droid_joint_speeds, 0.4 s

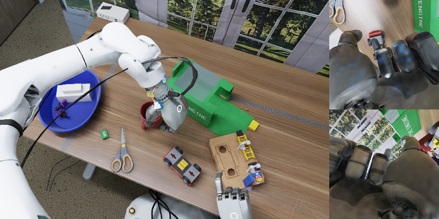R joints -91 -47 -27 -122 -90 -25 -40, 368 -79 155, 88 21 -43, -39 -22 -89, 31, tips -58 -141 234, -54 -181 235, -23 -142 136, -2 -144 133, 17 -151 126. L joints -37 52 94 -92 8 -64 -51, 437 160 229, 11 45 -89, 27 -87 -41, 24, tips -77 146 218, -76 178 219, -45 148 126, -24 150 123, -4 157 116. Camera 111 14 1034, 43 16 -89, 35 -94 0

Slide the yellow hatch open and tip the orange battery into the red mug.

[0.04, -0.07, 0.00, 0.02, -0.09, 0.04, 0.00, 0.59, -0.002, 0.004, 0.001, -0.002, -0.005, 0.001, 0.000, 0.000, 0.000, 0.000, 0.000, 0.000, 0.000, 0.000, 0.000, 0.00, 0.00, 0.00, 0.00, 0.00, 0.00, 0.00, 0.73, 0.000, 0.000, 0.000, 0.000, 0.000, 0.000, 0.000, 0.000, 0.000, 0.000, 0.000, 0.000, 0.000, 0.000, 0.000]
